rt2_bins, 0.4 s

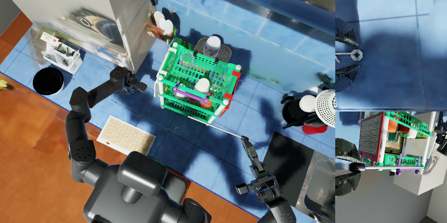R 412 -323 445, 62 77 16, -23 -2 97, 20. L 498 382 14, -2 1 -100, -100 7 2, 40. Camera 124 -81 1435, 24 12 -96, 46 -89 0

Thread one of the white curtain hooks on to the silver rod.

0 128 128 128 128 128 128 255 127 128 128 128 129 128 159
